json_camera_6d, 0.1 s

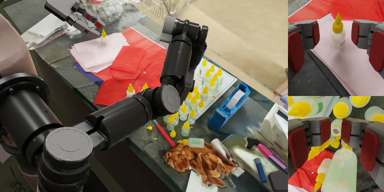R 120 26 1216, -11 47 88, -24 84 -48, 24. L -215 -314 1461, 79 54 28, -27 73 -63, 64. Camera 986, 0 -65 -76
{"right": {"position": [0.120, 0.026, 1.216], "rotation": [0.964, 0.264, -0.024, -0.242, 0.842, -0.482], "gripper": 0.024}, "left": {"position": [-0.215, -0.314, 1.461], "rotation": [0.546, -0.421, -0.724, -0.274, 0.727, -0.629], "gripper": 0.064}}

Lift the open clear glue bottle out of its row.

{"right": {"position": [0.120, 0.026, 1.216], "rotation": [0.964, 0.264, -0.024, -0.242, 0.842, -0.482], "gripper": 0.026}, "left": {"position": [-0.215, -0.309, 1.461], "rotation": [0.546, -0.423, -0.723, -0.278, 0.723, -0.632], "gripper": 0.064}}
